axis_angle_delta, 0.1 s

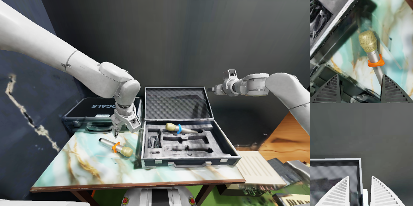R 577 -375 256, 86 1 -50, 1 -100 0, 42. L 296 204 141, 24 24 -94, -70 72 1, 84. Base. Camera -114 26 597, 84 0 -55, 0 -100 0

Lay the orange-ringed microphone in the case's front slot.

right position: 0.0 0.0 0.0; rotation: -0.25 0.58 0.78 0.1; gripper: 4.1
left position: -0.3 2.3 -0.8; rotation: 0.01 -0.01 1.00 7.5; gripper: 8.5
